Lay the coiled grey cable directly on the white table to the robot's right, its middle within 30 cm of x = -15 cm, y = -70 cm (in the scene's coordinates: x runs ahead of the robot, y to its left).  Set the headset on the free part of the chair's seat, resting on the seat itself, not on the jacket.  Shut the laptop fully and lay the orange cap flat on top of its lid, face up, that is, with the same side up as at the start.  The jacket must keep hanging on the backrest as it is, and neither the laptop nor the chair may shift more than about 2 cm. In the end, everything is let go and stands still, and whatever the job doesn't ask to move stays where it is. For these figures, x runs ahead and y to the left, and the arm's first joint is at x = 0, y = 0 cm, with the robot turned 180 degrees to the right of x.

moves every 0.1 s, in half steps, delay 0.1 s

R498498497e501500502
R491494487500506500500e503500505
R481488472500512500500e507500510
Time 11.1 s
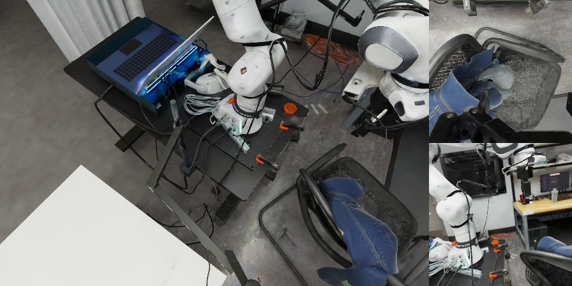C562 R605654347503600508562492578088e511568418

R466480453500520500500e513500516
R449468433500530500500e519500521
R432458418498538501500e525500527
R415448410499544503500e531500532
R397442405499550503500e538500535
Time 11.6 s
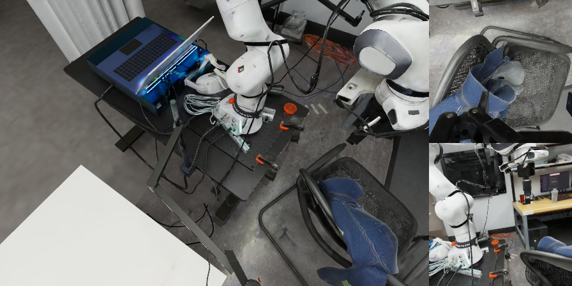C562 R598651337504600506572492569088e513568421

R380436404499556503500e545502535
R362430407501562504500e551502538
R345426413501566504500e559502535
R331422422501570504500e567502533
R317418433501574504500e574502528
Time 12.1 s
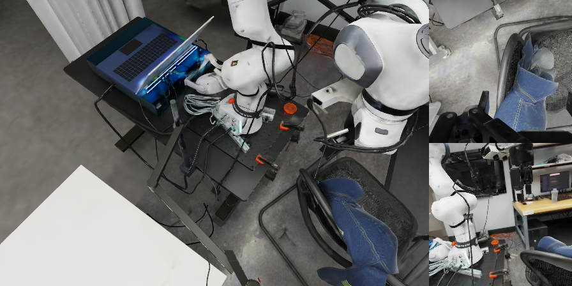C562 R574641319506600504592493540088e521568426

R307416450501576504500e579502522
R299414467501578504500e583502513
R293414488501580504500e585502506
R292412508501582504500e586502496
R295412530503582505500e587500486
